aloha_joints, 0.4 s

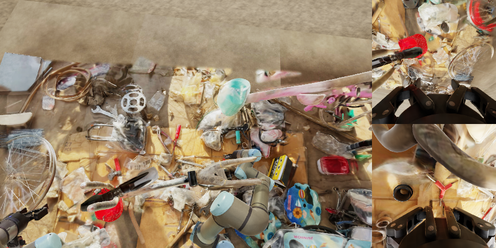R joints 46 -67 113 -135 -65 -42, 554 -489 39, 27 34 -90, -3 94 34, 26. L joints 108 -107 80 -88 -101 18, 381 513 568, 45 -3 -89, 3 100 -2, 87. Camera 235 -127 1615, 37 -7 -93, -19 -98 0
[1.891, -1.868, 1.392, -1.542, -1.757, 0.319, 1.00, 0.803, -1.164, 1.968, -2.349, -1.134, -0.739, 0.30]

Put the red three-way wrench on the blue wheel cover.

[1.891, -1.868, 1.392, -1.542, -1.757, 0.319, 1.00, 0.836, -1.158, 1.983, -2.410, -1.193, -0.686, 0.30]
